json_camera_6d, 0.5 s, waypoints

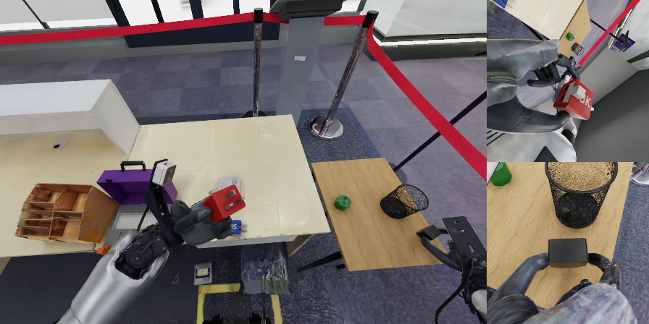R 565 223 537, -22 -2 98, 92 -33 20, 44, tips 73 90 130, 62 146 131, 38 110 68, 21 117 74, -1 120 70. L -39 77 319, 62 -25 -75, -71 23 -66, 47, tips 54 -90 137, 45 -156 139, 17 -116 74, -1 -125 83, -22 -128 77. Camera 638, -3 -58 -82
{"right": {"position": [0.565, 0.223, 0.537], "rotation": [-0.314, -0.945, -0.087, 0.923, -0.326, 0.204], "gripper": 0.044, "thumb": [0.073, 0.090, 0.130], "index": [0.062, 0.146, 0.131], "middle": [0.038, 0.110, 0.068], "ring": [0.021, 0.117, 0.074], "little": [-0.001, 0.120, 0.070]}, "left": {"position": [-0.039, 0.077, 0.319], "rotation": [-0.336, -0.941, 0.041, -0.712, 0.226, -0.665], "gripper": 0.047, "thumb": [0.054, -0.090, 0.137], "index": [0.045, -0.156, 0.139], "middle": [0.017, -0.116, 0.074], "ring": [-0.001, -0.125, 0.083], "little": [-0.022, -0.128, 0.077]}}

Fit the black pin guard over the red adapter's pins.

{"right": {"position": [0.524, 0.178, 0.467], "rotation": [-0.325, -0.941, -0.090, 0.920, -0.337, 0.202], "gripper": 0.031, "thumb": [0.073, 0.090, 0.131], "index": [0.062, 0.146, 0.131], "middle": [0.038, 0.110, 0.068], "ring": [0.021, 0.117, 0.074], "little": [-0.001, 0.120, 0.070]}, "left": {"position": [-0.039, 0.077, 0.319], "rotation": [-0.336, -0.941, 0.041, -0.712, 0.226, -0.665], "gripper": 0.034, "thumb": [0.054, -0.090, 0.137], "index": [0.045, -0.156, 0.139], "middle": [0.017, -0.116, 0.074], "ring": [-0.001, -0.125, 0.083], "little": [-0.022, -0.128, 0.077]}}
